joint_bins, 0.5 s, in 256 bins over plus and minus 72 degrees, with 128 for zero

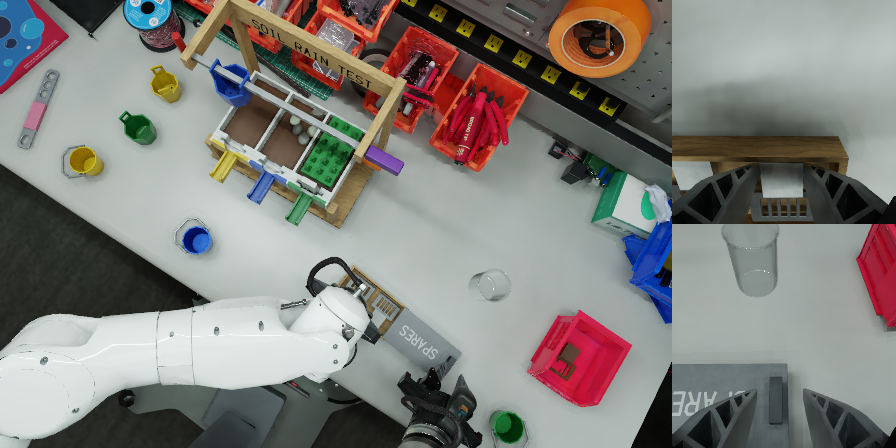R joints 22 -9 -26 -122 130 24 -59, 481 -326 77, 63 -13 -76, -20 -98 0, 29. L joints -13 -97 23 -55 2 -39 -63, 515 -120 27, 19 -4 -98, 20 98 0, 25. Camera 488 -102 921, 16 8 -98, 47 -88 0

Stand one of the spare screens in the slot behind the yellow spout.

128 128 128 128 128 128 128 93 115 144 123 96 120 180 122 37
